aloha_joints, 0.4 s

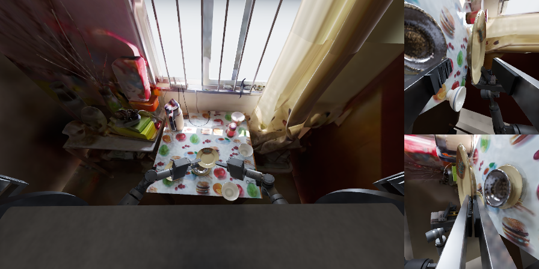R joints 86 -94 -76 -72 73 51 -13, 431 -102 160, 45 83 -31, -15 -27 -95, 3. L joints 89 105 -81 -79 -44 35 -19, 432 26 161, 44 -85 -31, 14 -27 95, 59. Torso joints 225. Base. Camera 62 2 976, 59 -1 -81, -1 -100 0
[1.560, 1.827, -1.410, -1.379, -0.762, 0.614, -0.328, 0.62, 1.507, -1.633, -1.329, -1.264, 1.266, 0.889, -0.221, 0.03, 0.225, 0.000, 0.000, 0.000]

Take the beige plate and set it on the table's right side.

[1.686, 1.789, -1.378, -1.705, -0.627, 0.764, -0.531, 0.42, 1.507, -1.633, -1.329, -1.264, 1.266, 0.889, -0.221, 0.00, 0.225, 0.000, 0.000, -0.001]
